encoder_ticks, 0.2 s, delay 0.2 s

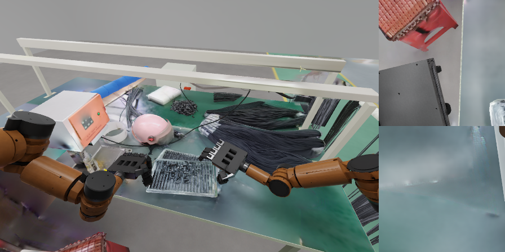R joints 144 -64 -14 58 -83 -48 -32, 618 -136 70, 14 3 -99, -96 -24 -15, 110, tips -87 -58 160, -147 -175 145, -124 -197 143, -38 -91 42, -19 -109 35. L joints -144 -72 5 94 19 -91 67, 562 210 69, -19 -24 -95, 84 46 -29, 72, tips -94 70 152, -117 142 153, -94 163 152, -37 90 43, -19 109 35. Torso joints 583. Base. Head 0 39. Camera 95 -1 787, 78 0 -63, 0 -100 0
3681,1322,1889,2705,1103,1496,1683,110,-87,-58,160,-147,-175,145,-124,-197,143,-38,-91,42,-19,-109,35,411,1226,2110,3112,2270,1009,2814,72,-94,70,152,-117,142,153,-94,163,152,-37,90,43,-19,109,35,583,0,0,2048,2048,2494

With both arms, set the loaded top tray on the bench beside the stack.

3683,1317,1889,2701,1106,1499,1681,110,-84,-58,160,-147,-174,146,-124,-197,143,-38,-91,42,-19,-109,34,411,1226,2110,3112,2270,1009,2814,70,-94,70,152,-117,142,153,-93,162,152,-37,91,43,-19,110,34,583,0,0,2048,2048,2494
